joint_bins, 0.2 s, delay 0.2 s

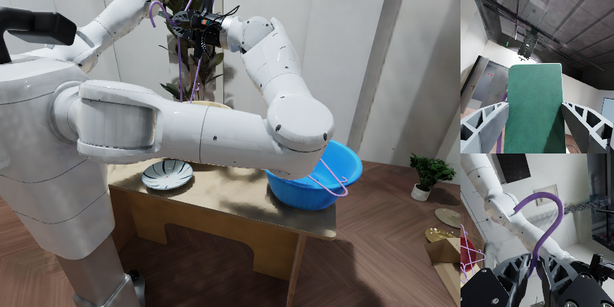R joints -22 -17 42 -108 49 -38 41, 376 -82 582, 8 99 11, 34 -13 93, 13. L joints -6 -81 -42 -36 -89 40 -58, 534 -90 731, -7 -93 36, -91 21 35, 58. Camera -286 -516 637, 79 33 -51, 38 -92 0

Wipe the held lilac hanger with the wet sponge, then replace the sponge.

128 128 128 128 128 128 128 0 134 138 130 125 131 128 117 55
